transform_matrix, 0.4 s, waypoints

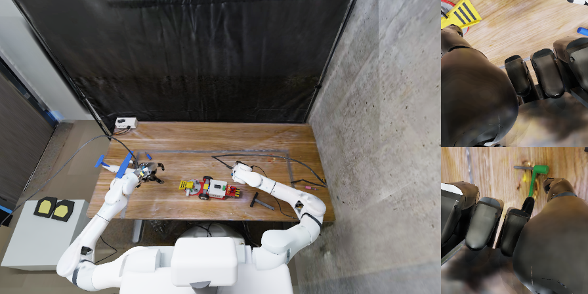R 504 -210 127, 5 -66 -75, -85 -43 32, 23, tips -27 -145 238, -25 -175 238, -7 -144 142, 13 -146 138, 32 -150 128. L 491 275 171, -5 -34 -94, 98 14 -10, 73, tips -42 128 234, -43 214 235, -12 152 144, 5 158 133, 24 162 123. Camera -106 -29 1373, 55 -2 -83, -2 -100 2
right matrix: 0.531 -0.846 0.052 0.504 -0.620 -0.430 -0.656 -0.210 0.578 0.316 -0.753 0.127; gripper: 0.023; thumb: -0.027 -0.145 0.238; index: -0.025 -0.175 0.238; middle: -0.007 -0.144 0.142; ring: 0.013 -0.146 0.138; little: 0.032 -0.150 0.128
left matrix: -0.168 0.985 -0.047 0.491 0.930 0.142 -0.338 0.275 -0.327 -0.100 -0.940 0.171; gripper: 0.073; thumb: -0.042 0.128 0.234; index: -0.043 0.214 0.235; middle: -0.012 0.152 0.144; ring: 0.005 0.158 0.133; little: 0.024 0.162 0.123

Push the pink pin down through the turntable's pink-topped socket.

right matrix: 0.398 -0.916 -0.039 0.501 -0.691 -0.272 -0.669 -0.278 0.603 0.294 -0.742 0.114; gripper: 0.025; index: -0.025 -0.174 0.238
left matrix: -0.168 0.985 -0.046 0.491 0.930 0.143 -0.339 0.275 -0.328 -0.099 -0.940 0.171; gripper: 0.076
